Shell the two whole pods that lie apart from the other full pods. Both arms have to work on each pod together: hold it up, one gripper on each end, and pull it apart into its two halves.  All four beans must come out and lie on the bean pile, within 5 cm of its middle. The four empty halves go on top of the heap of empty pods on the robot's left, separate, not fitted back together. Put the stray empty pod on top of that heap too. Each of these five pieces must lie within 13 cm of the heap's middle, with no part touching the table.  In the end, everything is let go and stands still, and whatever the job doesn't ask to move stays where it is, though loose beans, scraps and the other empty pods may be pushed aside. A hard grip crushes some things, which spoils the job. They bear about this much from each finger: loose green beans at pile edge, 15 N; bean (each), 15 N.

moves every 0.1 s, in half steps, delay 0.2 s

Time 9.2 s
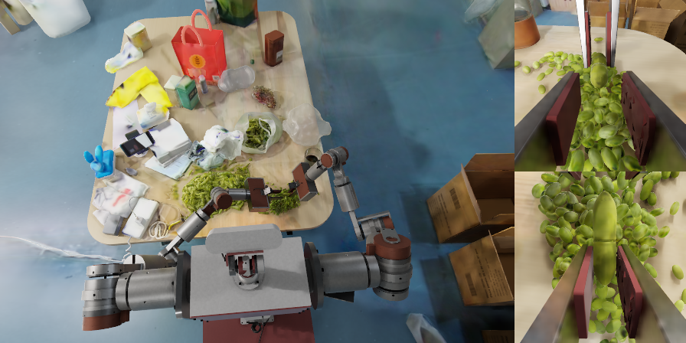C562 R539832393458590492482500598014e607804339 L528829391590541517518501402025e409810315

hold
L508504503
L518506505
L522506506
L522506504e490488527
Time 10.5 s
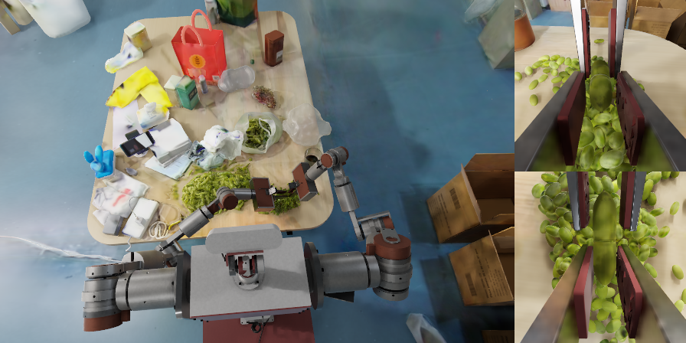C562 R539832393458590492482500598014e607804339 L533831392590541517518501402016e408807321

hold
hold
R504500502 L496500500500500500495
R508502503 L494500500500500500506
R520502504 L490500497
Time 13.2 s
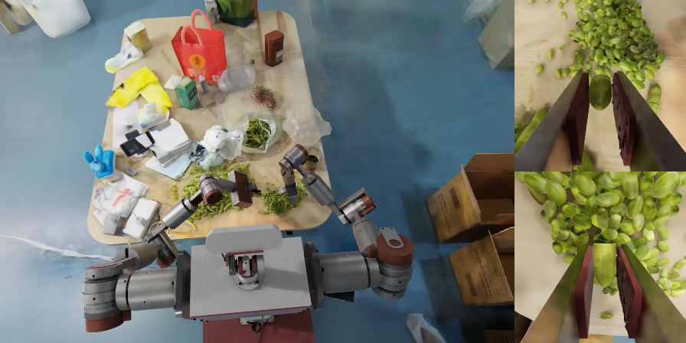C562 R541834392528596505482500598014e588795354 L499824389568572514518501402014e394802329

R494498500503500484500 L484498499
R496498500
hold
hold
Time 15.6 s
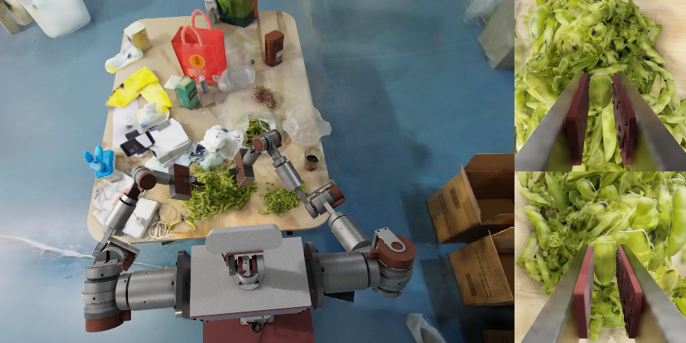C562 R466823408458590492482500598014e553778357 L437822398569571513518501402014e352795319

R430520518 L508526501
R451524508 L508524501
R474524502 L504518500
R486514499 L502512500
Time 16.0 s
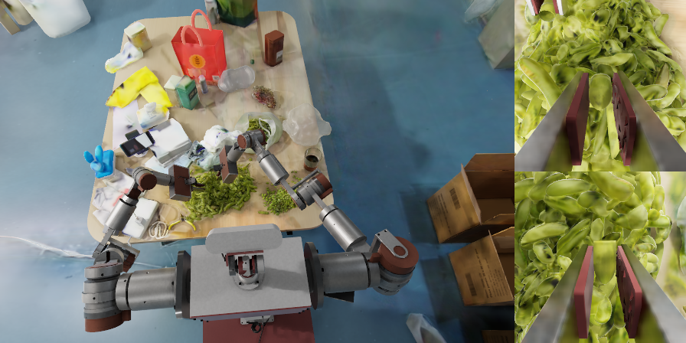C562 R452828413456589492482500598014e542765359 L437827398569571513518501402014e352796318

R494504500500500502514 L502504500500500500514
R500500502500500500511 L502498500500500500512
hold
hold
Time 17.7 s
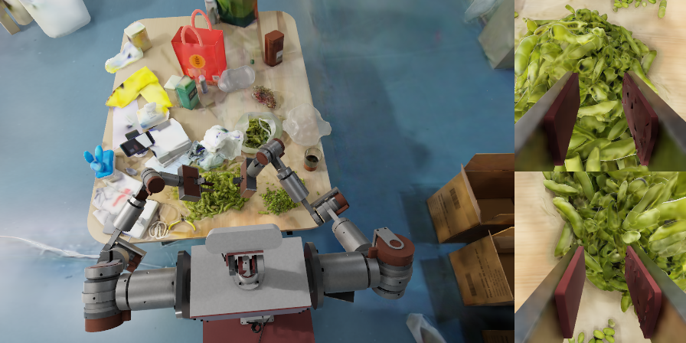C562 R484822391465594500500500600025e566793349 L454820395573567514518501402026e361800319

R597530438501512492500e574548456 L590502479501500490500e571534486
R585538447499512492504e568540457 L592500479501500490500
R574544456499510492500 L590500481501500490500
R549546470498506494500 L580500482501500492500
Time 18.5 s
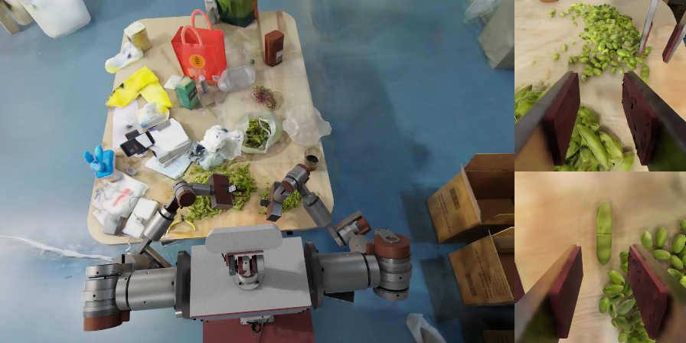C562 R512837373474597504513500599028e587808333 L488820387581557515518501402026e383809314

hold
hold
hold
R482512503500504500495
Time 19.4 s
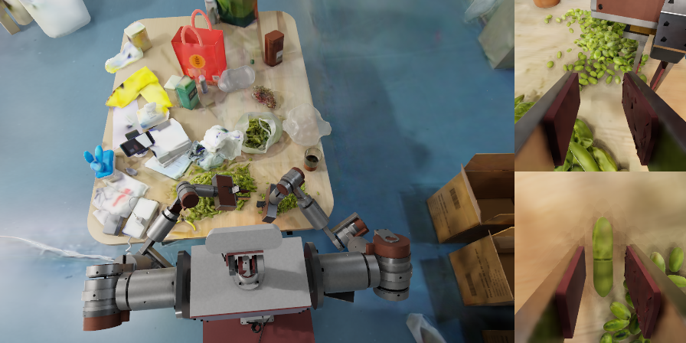C562 R506844375474597505516499599025e585810331 L490820387581556516519501402026e385810314

R499502488
R499502486
R511500491
R522500498
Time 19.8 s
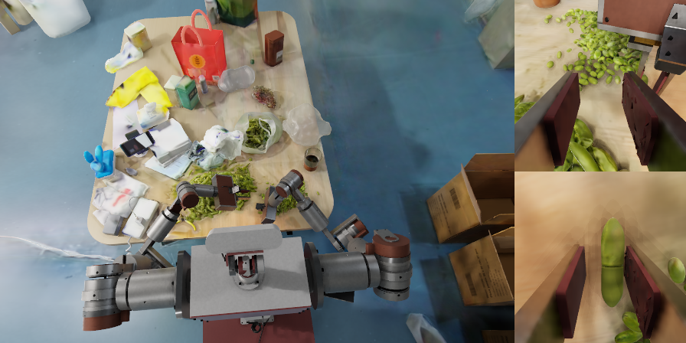C562 R506845372474597505516499599025e585810329 L490820387581556516519501402026e385810314

R522504500
R516506499
R508504499500500500495
R504502500500500500495
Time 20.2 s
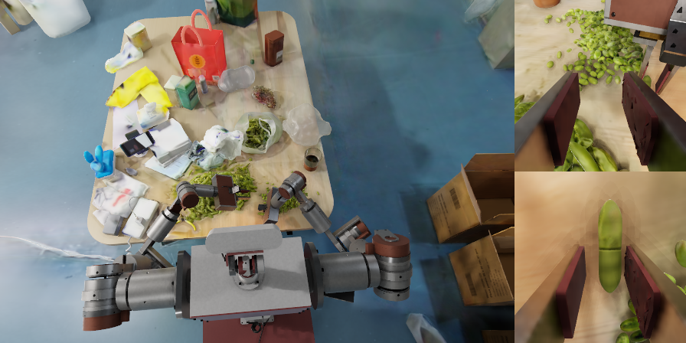C562 R509845372474596505516499599024e587811328 L490820387581556516519501402026e385810314

R502500500500500500492
R500500500500500500492
R500500500500500500493
R500500498500500500495
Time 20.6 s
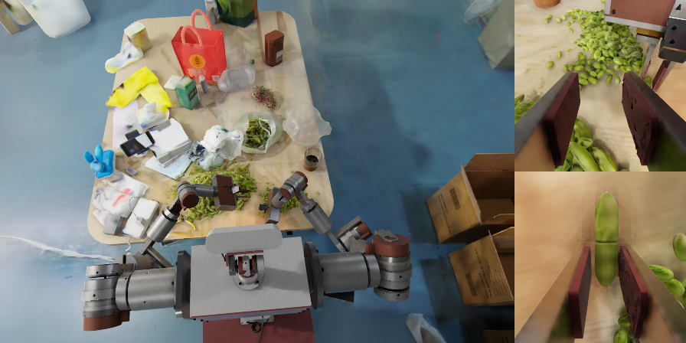C562 R510845372474596505516499599015e588811328 L490820387581556516519501402026e385810314

hold
hold
hold
R500500500500500500506
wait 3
R506476504500496502500
R511452509500494504500
R532446529502488506500 L528506502502500496500
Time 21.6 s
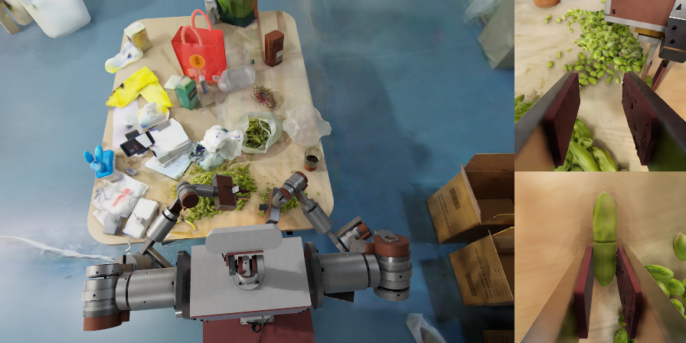C562 R510844371474596503514500599014e589811329 L490820387581556516519501402026e386810314

R551452542501482510500 L558510507503500490500
R574470558499476514500 L584514507501500486500
R591486572499472514500 L602518508501500484500
R587490567499478512500 L603522510503500484500
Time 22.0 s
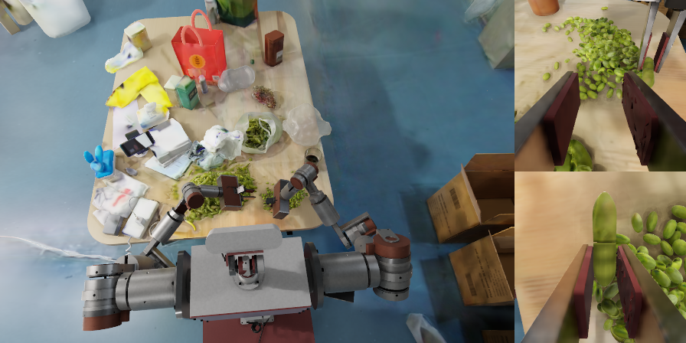C562 R520834379466594499499501600014e597807335 L501823388584551517519501402026e393811313

R577492560501480512500 L602520510503500486500
R553494542501486510500 L580518508501500490500e534490521
R534496527500494506500 L562514507e516486527
R515498511 L538512507
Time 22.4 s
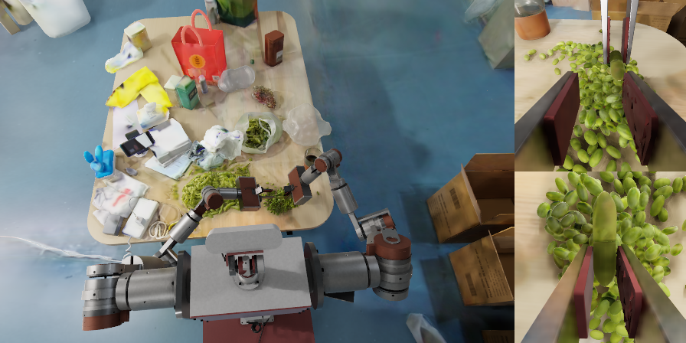C562 R537833392459591493485500599014e609804340 L522827390589542517518501402026e404811313

R504500504 L522506504
L508502501
Le487496511
Le485496511
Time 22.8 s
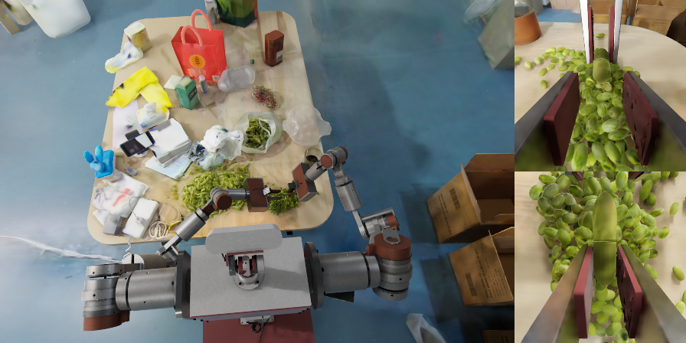C562 R538832393458590493483500598014e612803340 L527830391589542517518501402026e407809316

hold
hold
hold
hold
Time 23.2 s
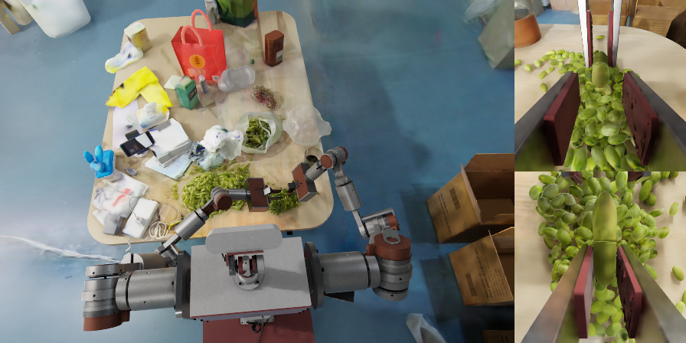C562 R538832393458590493483500598014e612803340 L527829391589541517518501402026e406809317

hold
L510504503
L520508504
L524508504
L522508504e496488524
L516506503e490488525
L508506505
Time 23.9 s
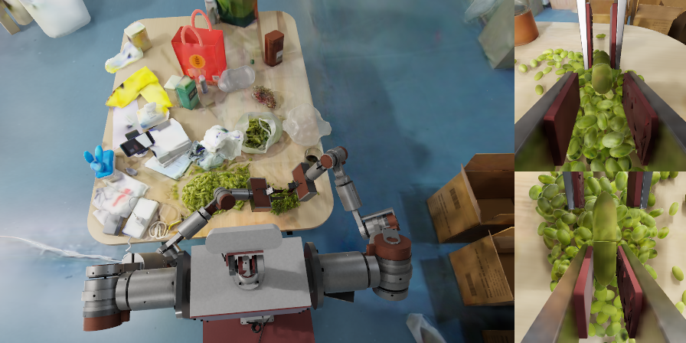C562 R538832393458590493483500598014e612803340 L532831391590541517518501402026e408808319

L506502500500500500495
L500500500500500500495
L500500500500500500492
L500500500500500500492e493496507
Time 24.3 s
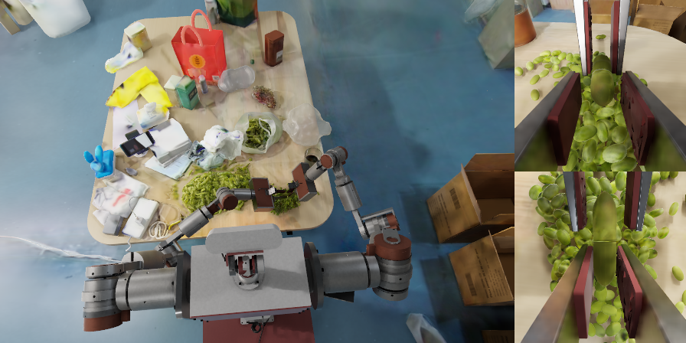C562 R538832393458590493483500598014e612803340 L533832392589542517518501402023e407807321

L500500500500500500492e491496507
L500502502500500500493
L500500500
hold
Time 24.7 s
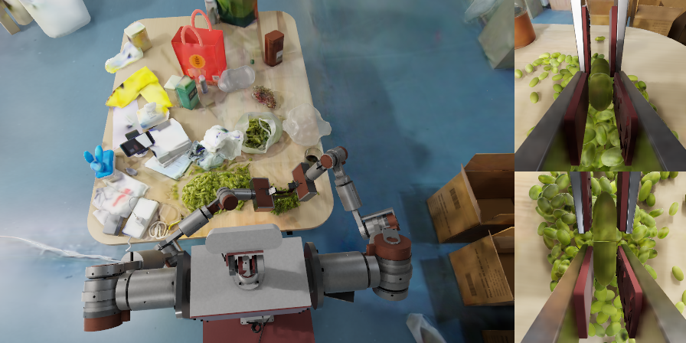C562 R538832393458590493483499598014e612803340 L533832392590541517518501402014e406807322

hold
R504500500 L496500500500500500495
R508502503 L494498500500500500506
R520504504 L490498499
R530504504500500498500 L486500497500500504500
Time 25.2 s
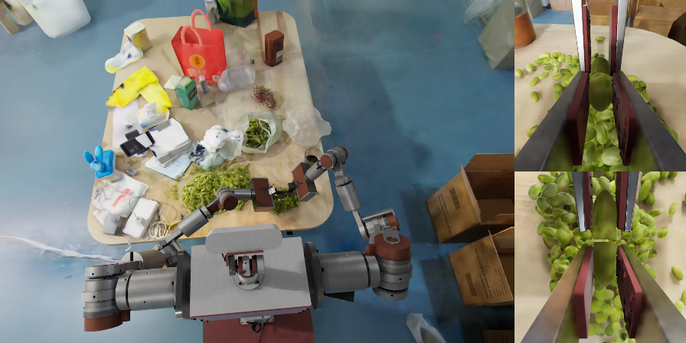C562 R539833393458590493482499598014e613802341 L533832392590541517519501402013e406806322

R542502507501500490500 L492508499496500524500
R548498508503500482500 L500514504493500540500
R538496507503500484500 L504512506492502550500
R528496506501500488500 L505512508492502553500
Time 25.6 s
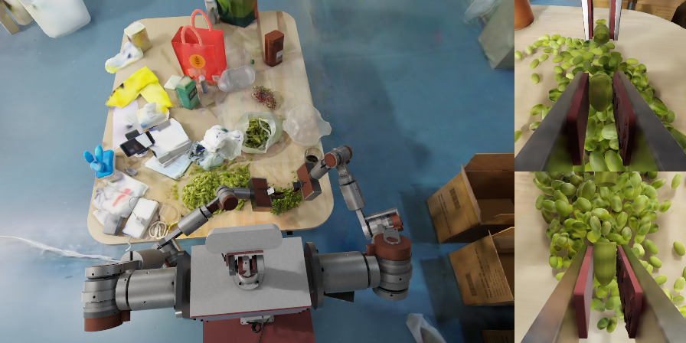C562 R547833394464593494482499598014e616801341 L530834392582556516519500402013e409803326

R516498503500500494500 L507506509494502544500
R506500502 L505504506497500532500
L504500502499500516500
L502498500
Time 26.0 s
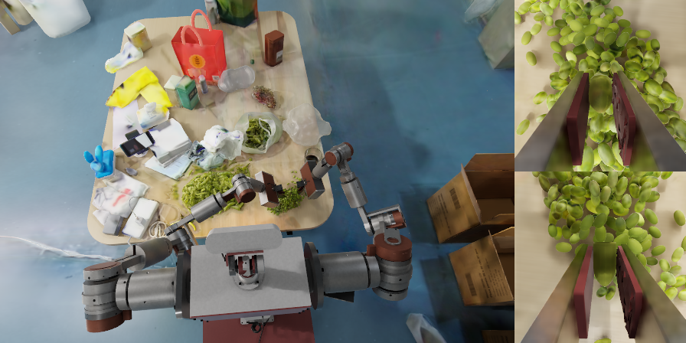C562 R551833395469595495482500598014e617800343 L531837393559580512519501402013e420793337

hold
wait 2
R484502499503500492500 L480486496500500496500
R470504500503500482500 L458470493501500492500
R462504499504500476500 L432466493503500490500
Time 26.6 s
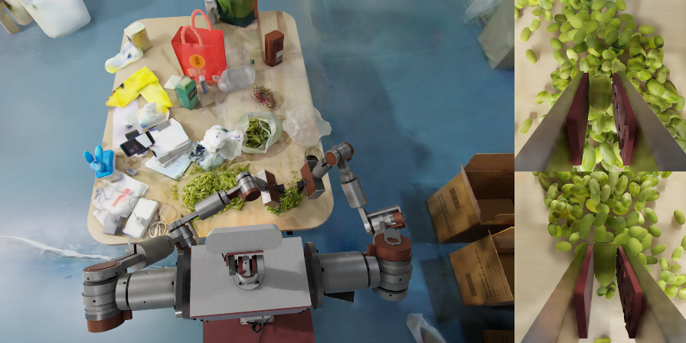C562 R550833396471596495483500599014e615799345 L530834393558580512518502402013e419792338

R460504499506500470500 L414466493503500488500
R468504497507498458500 L404472496501500488500
R478502498510498449500 L398478498501500490500e418530467
R482504499513498443500 L408482499501500492500e432526466
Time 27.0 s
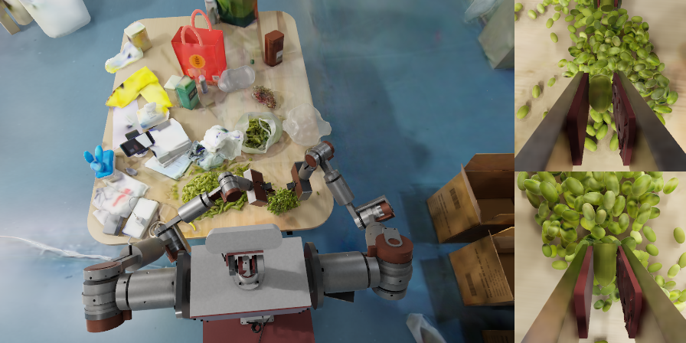C562 R543834395495600499482500598014e603796351 L513827392565575513518501402013e404798335

R484502499511498441500 L422484498501498492500
R486498501508500454500 L442492499
R488498501507500468500 L464496501
R492500499503498484500e464498497 L484498499
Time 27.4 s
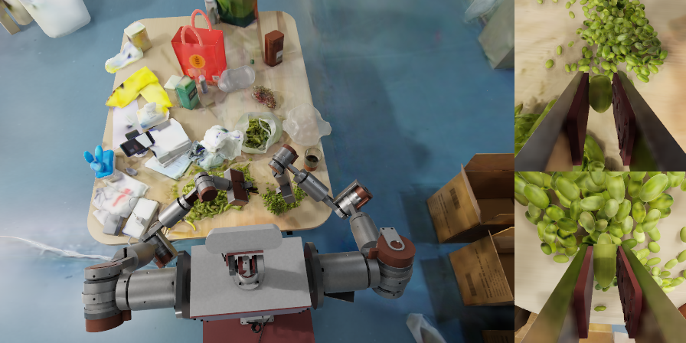C562 R539835394534594507482500598014e586790359 L496824392568572514519501402013e391801330

R494498500e485504493 L496500500
hold
hold
hold
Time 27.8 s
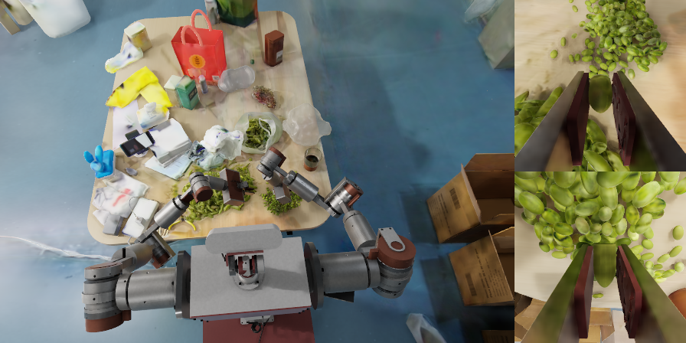C562 R539835395541591508482499598014e580789359 L494823392569571514519501402013e388802329

R484482499499500518500 L473496506
R468464495495500536500 L447496510
R442460499490500545500 L422496516
R418460501490500553500 L404494520
R393468505490500553500 L396492524
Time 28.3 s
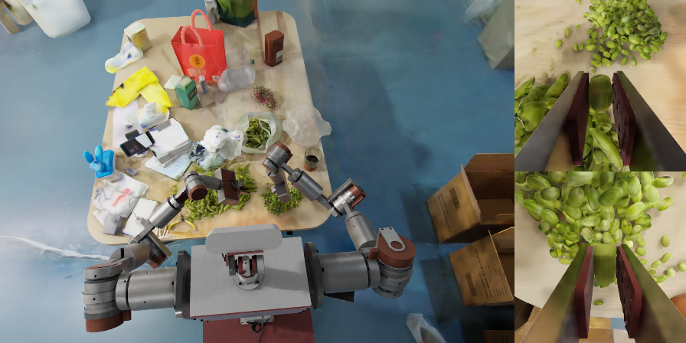C562 R532829394520598504482499598014e581789359 L485823393569571513519500402013e381801328

R379478508490500549500 L396492524
R369482511492500548500e446508478 L394492523
R368486513492500546500e444506477 L392492523e441486483
R368490517493502536500 L396494522e447486484
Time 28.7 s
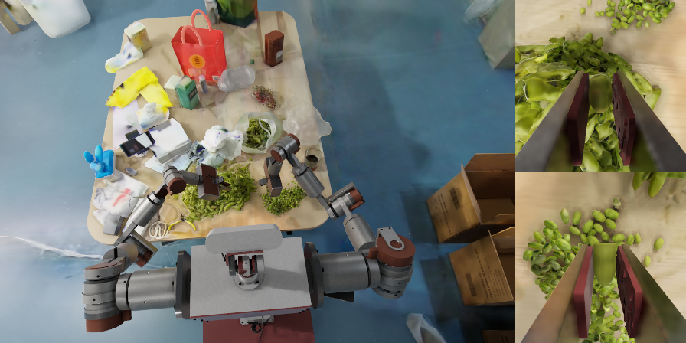C562 R507823397482598498482499598014e575790356 L462821398569571513519500402013e366797327

R370494526494500528500 L398494524
R373498532496500520500 L420500520
R371498536499500514500 L439506515
R381506532499498508500 L469516510
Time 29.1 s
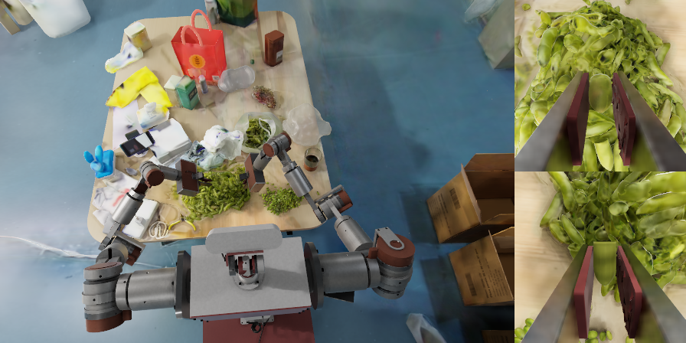C562 R479823402460592493483500599014e561785355 L441820403569571514519501402013e356794324

R395512530498500506500 L492524505
R420518520 L502526502
R443522511502500504500 L506526502
R468522503 L506520500
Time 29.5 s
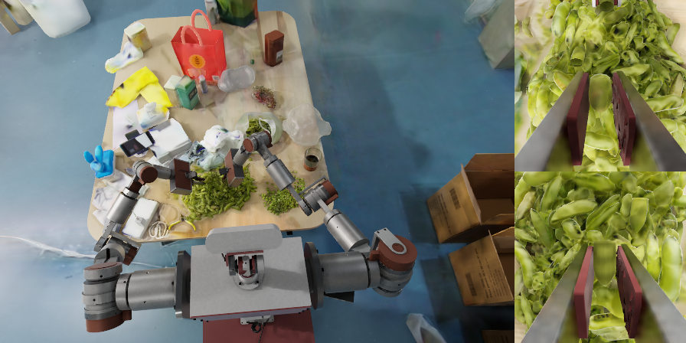C562 R457826408456590492483500598014e548775357 L437824404568572513519501402013e354793323

R486516499 L504512500e513512493
R494508498500500500514 L502506500500500498514e510508495
R498500500500500500511 L502500500500500498512
hold
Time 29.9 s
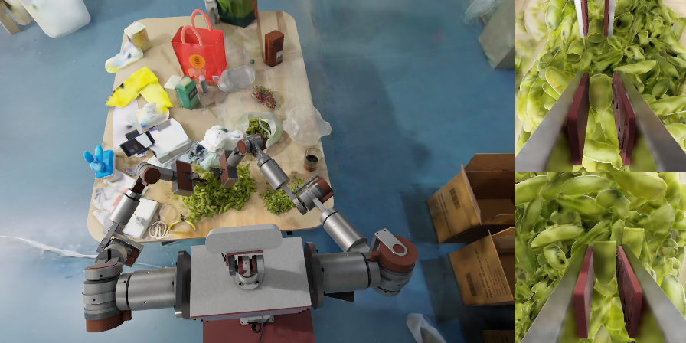C562 R453830408455589492482500598022e544771357 L438827405569571514519501402021e355795323

hold
hold
hold
R514478499 L500488500
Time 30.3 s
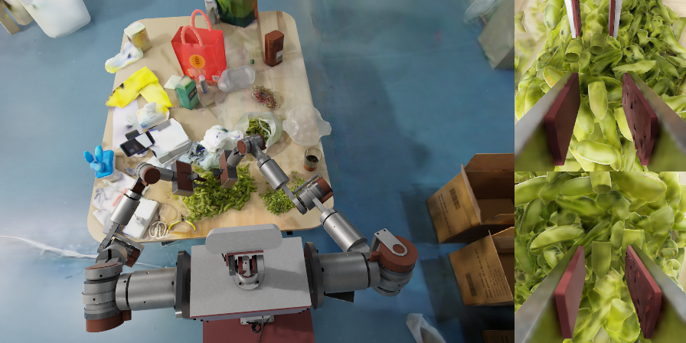C562 R453829408455589492482500598025e545772357 L438827405569571514519501402026e355795323

R528456498 L500476500
R557454495500500500505 L498466496500502502500
R581458491500500500505 L496458494500500504500
R604476484498500500505 L491458489499500510512
R618488477 L487458483499502514512
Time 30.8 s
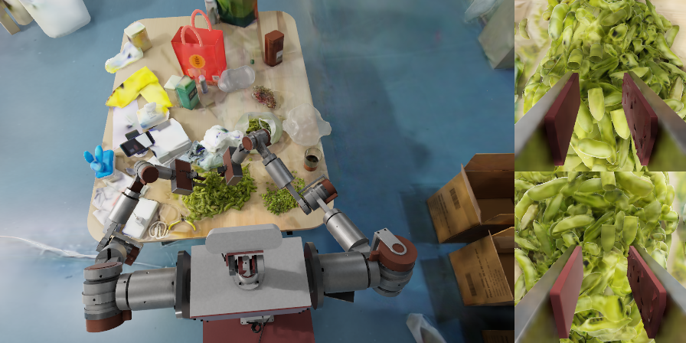C562 R463819407455589493482499598030e553777357 L438820404568572513519500402026e354793325

R626496476500502500505 L485464483499500516517
R624494478 L486472481499500516513
R624498480498500498505 L489480487499500512500
R624496480 L493488493500500506500
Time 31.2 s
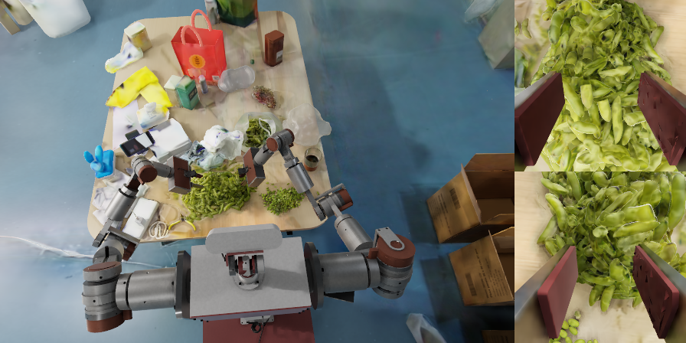C562 R489816402455589493482499598036e569789355 L436813399560579512518500402050e352789328

R628498484 L496494496
R629498490
R629498492500502500505
R627500496500502500505
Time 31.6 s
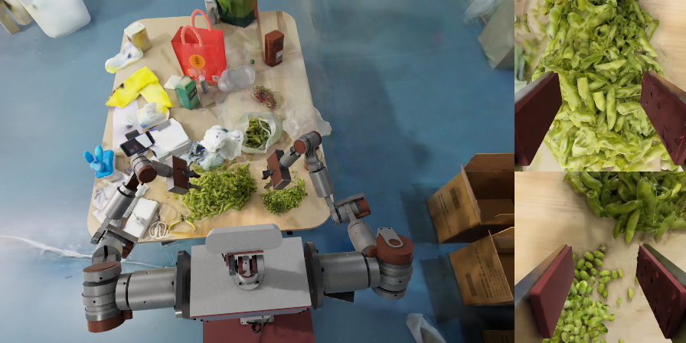C562 R516815399455589492482500598040e588795352 L435811399558581512518501402050e351787330

R625500496
R627500496
R615500497500502500506
R601500496500500500506
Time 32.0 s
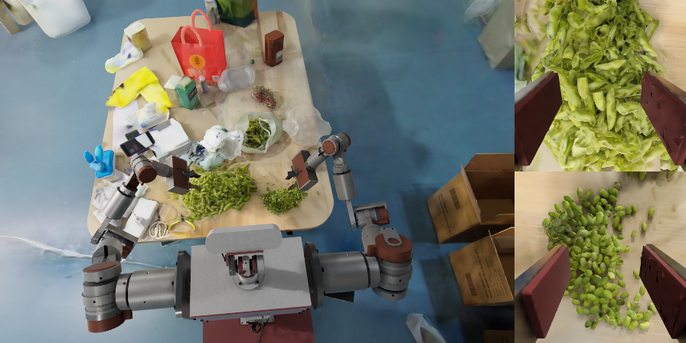C562 R543815398455589492482500598045e605798348 L435811399558581512518501402050e351787330

R568500498
R542500499
R520500500
R504500498
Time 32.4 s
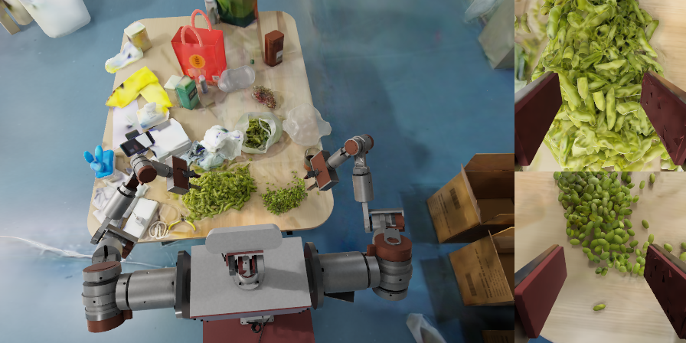C562 R558815397455589492482500598050e616798345 L435811399558581512518501402050e351787330

hold
hold
hold
hold
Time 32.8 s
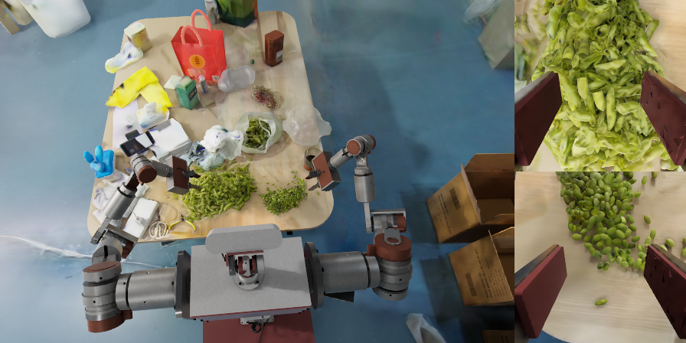C562 R559815397455589492482499598050e617798345 L435811399558581512518501402050e351787330

hold
hold
hold
hold
